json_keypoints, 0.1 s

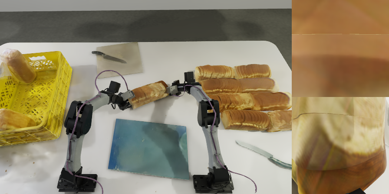R 605 -154 24, 29 81 -51, 68 20 71, 4. L 484 116 21, 26 -52 -81, -88 -47 2, 51. Camera -91 -23 1002, 54 2 -84, 1 -100 -2
{"right": {"points": [569.3, -251.2, 85.6, 596.4, -156.9, 15.4, 612.8, -152.1, 32.4]}, "left": {"points": [453.2, 178.7, 119.0, 452.9, 99.6, 22.1, 515.1, 132.9, 20.4]}}

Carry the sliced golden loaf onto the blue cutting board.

{"right": {"points": [568.6, -242.3, 86.3, 593.9, -147.4, 16.2, 610.4, -142.0, 33.7]}, "left": {"points": [454.5, 171.1, 122.8, 456.5, 90.3, 27.4, 518.3, 122.7, 26.8]}}
